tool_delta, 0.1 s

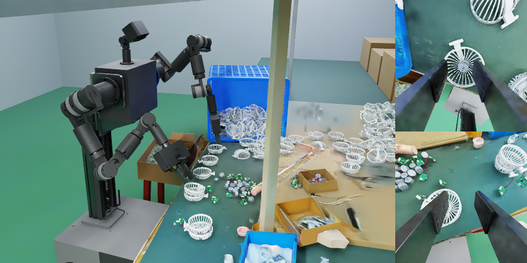R -42 738 1441, 55 76 -35, -53 0 -85, 37. L 112 774 1991, 17 98 12, 7 11 -99, 35. Camera 856, 0 34 94, 100 0 0

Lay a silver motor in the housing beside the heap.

R500500500500500500501 L501500498500500500498
